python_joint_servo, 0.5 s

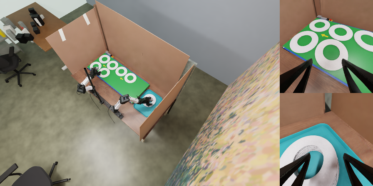R joints -36 119 72 8 -6 -4, 453 -566 90, 68 -42 -60, -51 -86 1, 80. L joints 24 48 32 -19 -3 -2, 268 373 192, 73 36 -58, 44 -90 0, 72. Camera -278 -984 2001, 34 30 -89, 66 -75 0
right.servo_j([-0.633, 2.082, 1.254, 0.143, -0.096, -0.069])
right.gripper.move(0.080)
left.servo_j([0.412, 0.843, 0.550, -0.331, -0.050, -0.036])
left.gripper.move(0.072)

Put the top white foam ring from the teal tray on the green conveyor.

right.servo_j([-0.680, 2.181, 1.266, 0.216, -0.180, -0.116])
left.servo_j([0.439, 0.649, 0.523, -0.455, -0.032, -0.023])
